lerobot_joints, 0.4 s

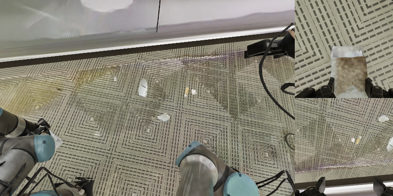R joints 44 -126 110 -94 -71 -41, 372 -371 427, 46 0 -89, 3 100 2, 88. L joints 91 -104 150 -136 -90 -49, 266 438 44, 0 0 -100, -77 64 0, 58. Camera 74 6 796, 43 -7 -90, -8 -100 4
{"right_j1.pos": 43.9, "right_j2.pos": -125.7, "right_j3.pos": 110.2, "right_j4.pos": -94.3, "right_j5.pos": -71.0, "right_j6.pos": -40.7, "right_grip.pos": 100, "left_j1.pos": 91.4, "left_j2.pos": -104.2, "left_j3.pos": 150.0, "left_j4.pos": -135.7, "left_j5.pos": -90.4, "left_j6.pos": -48.5, "left_grip.pos": 66}

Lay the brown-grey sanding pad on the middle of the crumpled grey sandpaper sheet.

{"right_j1.pos": 43.9, "right_j2.pos": -125.7, "right_j3.pos": 110.2, "right_j4.pos": -94.3, "right_j5.pos": -71.0, "right_j6.pos": -40.7, "right_grip.pos": 100, "left_j1.pos": 90.9, "left_j2.pos": -104.5, "left_j3.pos": 150.2, "left_j4.pos": -135.7, "left_j5.pos": -89.9, "left_j6.pos": -49.0, "left_grip.pos": 100}
